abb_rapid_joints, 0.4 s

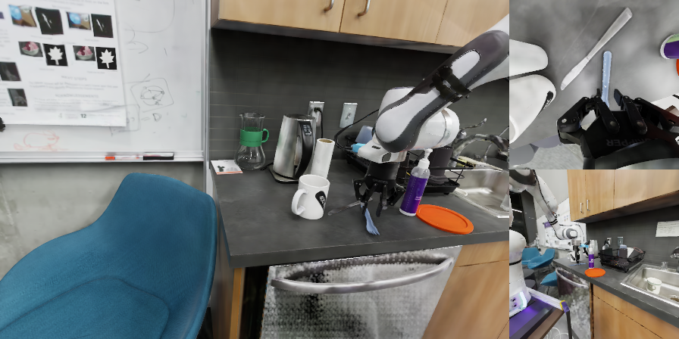R joints -2 1 -11 -143 -1 143 -146, 457 -103 35, 0 1 -100, -72 -69 0, 37. Camera 105 572 410, 75 -54 -38, -55 -83 8
MoveAbsJ [-1.7,1.0,-11.2,-142.7,-0.5,143.5,-146.3], vmax, fine, tool0;
g_MoveTo 37.0;

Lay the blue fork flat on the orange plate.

MoveAbsJ [-1.8,3.7,-11.1,-142.7,0.4,146.1,-147.5], vmax, fine, tool0;
g_MoveTo 37.6;
